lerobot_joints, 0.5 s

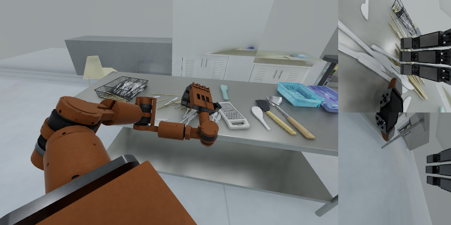R joints 109 -80 -140 -45 -98 95 148, 501 -438 -226, 58 12 -80, -14 99 5, 114, tips -129 -30 147, -227 -163 110, -204 -195 108, -177 -221 95. L joints -140 -64 -27 86 55 -100 120, 641 540 18, -8 32 -94, -19 92 33, 26, tips -132 67 122, -124 96 122, -99 121 121, -74 145 110. Torso joints 385. Base. Head 53 35. Camera 57 44 513, 50 65 -57, 80 -60 0
{"right_j1.pos": 108.8, "right_j2.pos": -80.5, "right_j3.pos": -140.4, "right_j4.pos": -45.4, "right_j5.pos": -98.4, "right_j6.pos": 94.5, "right_j7.pos": 147.6, "right_grip.pos": 100, "right_thumb_x.pos": -129.4, "right_thumb_y.pos": -29.6, "right_thumb_z.pos": 147.3, "right_index_x.pos": -227.3, "right_index_y.pos": -162.9, "right_index_z.pos": 110.5, "right_middle_x.pos": -203.8, "right_middle_y.pos": -194.9, "right_middle_z.pos": 108.0, "right_ring_x.pos": -176.5, "right_ring_y.pos": -221.3, "right_ring_z.pos": 95.0, "left_j1.pos": -139.7, "left_j2.pos": -63.8, "left_j3.pos": -27.2, "left_j4.pos": 85.5, "left_j5.pos": 55.0, "left_j6.pos": -100.3, "left_j7.pos": 119.8, "left_grip.pos": 21, "left_thumb_x.pos": -132.3, "left_thumb_y.pos": 66.8, "left_thumb_z.pos": 122.2, "left_index_x.pos": -124.0, "left_index_y.pos": 96.5, "left_index_z.pos": 121.6, "left_middle_x.pos": -98.6, "left_middle_y.pos": 121.0, "left_middle_z.pos": 121.1, "left_ring_x.pos": -74.3, "left_ring_y.pos": 144.6, "left_ring_z.pos": 109.9, "t1.pos": 385.1, "forward.pos": 0.0, "left.pos": 0.0, "turn_left.pos": 0.0, "pan.pos": 52.9, "tilt.pos": 34.6}

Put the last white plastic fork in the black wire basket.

{"right_j1.pos": 108.8, "right_j2.pos": -80.5, "right_j3.pos": -140.4, "right_j4.pos": -45.4, "right_j5.pos": -98.4, "right_j6.pos": 94.5, "right_j7.pos": 147.6, "right_grip.pos": 100, "right_thumb_x.pos": -129.0, "right_thumb_y.pos": -29.9, "right_thumb_z.pos": 147.3, "right_index_x.pos": -226.6, "right_index_y.pos": -162.5, "right_index_z.pos": 111.2, "right_middle_x.pos": -203.0, "right_middle_y.pos": -194.4, "right_middle_z.pos": 108.8, "right_ring_x.pos": -176.2, "right_ring_y.pos": -221.0, "right_ring_z.pos": 95.3, "left_j1.pos": -141.5, "left_j2.pos": -62.9, "left_j3.pos": -27.7, "left_j4.pos": 88.3, "left_j5.pos": 53.6, "left_j6.pos": -100.4, "left_j7.pos": 122.7, "left_grip.pos": 21, "left_thumb_x.pos": -132.6, "left_thumb_y.pos": 66.9, "left_thumb_z.pos": 122.0, "left_index_x.pos": -123.7, "left_index_y.pos": 96.2, "left_index_z.pos": 121.5, "left_middle_x.pos": -98.4, "left_middle_y.pos": 120.9, "left_middle_z.pos": 121.1, "left_ring_x.pos": -74.2, "left_ring_y.pos": 144.5, "left_ring_z.pos": 109.9, "t1.pos": 385.1, "forward.pos": 0.0, "left.pos": 0.0, "turn_left.pos": 0.0, "pan.pos": 52.8, "tilt.pos": 34.7}
